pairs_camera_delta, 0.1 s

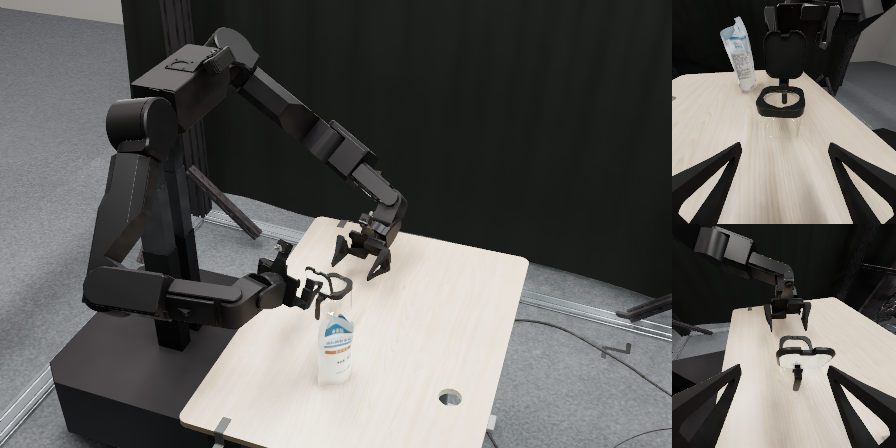R -78 120 1716, 56 -14 81, 80 34 -49, 99. L 39 111 1874, -52 67 -53, -85 -31 44, 98. Camera 1214, 0 -83 -56

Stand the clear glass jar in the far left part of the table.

R: position x=-1 y=+1 z=+2 rotation rx=+0.0 ry=-0.2 rz=+0.1 grip=+1 | L: position x=+1 y=+0 z=+6 rotation rx=+0.7 ry=+0.6 rz=-0.5 grip=+1
